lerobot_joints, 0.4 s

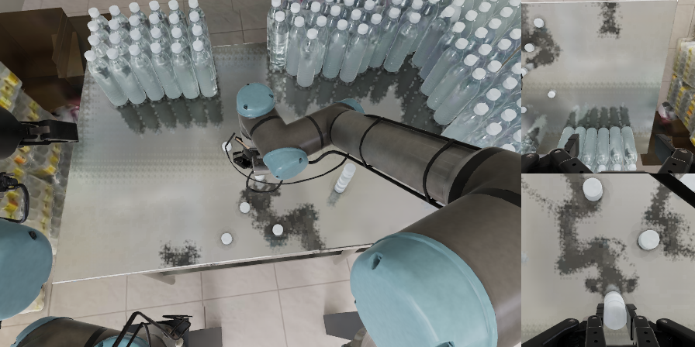R joints 110 -74 112 -128 -90 20, 446 3 60, 0 0 -100, 0 100 0, 28. L joints 73 -126 112 -102 -82 -15, 373 363 413, 47 0 -88, 1 100 0, 87. Camera 55 27 866, 42 -3 -91, -11 -99 -2
{"right_j1.pos": 110.5, "right_j2.pos": -73.6, "right_j3.pos": 112.0, "right_j4.pos": -128.4, "right_j5.pos": -90.2, "right_j6.pos": 20.5, "right_grip.pos": 32, "left_j1.pos": 72.6, "left_j2.pos": -125.7, "left_j3.pos": 111.5, "left_j4.pos": -102.5, "left_j5.pos": -82.4, "left_j6.pos": -14.9, "left_grip.pos": 99}

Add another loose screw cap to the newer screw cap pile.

{"right_j1.pos": 110.6, "right_j2.pos": -74.1, "right_j3.pos": 111.8, "right_j4.pos": -127.7, "right_j5.pos": -90.2, "right_j6.pos": 20.6, "right_grip.pos": 48, "left_j1.pos": 72.6, "left_j2.pos": -125.7, "left_j3.pos": 111.5, "left_j4.pos": -102.5, "left_j5.pos": -82.4, "left_j6.pos": -14.9, "left_grip.pos": 99}
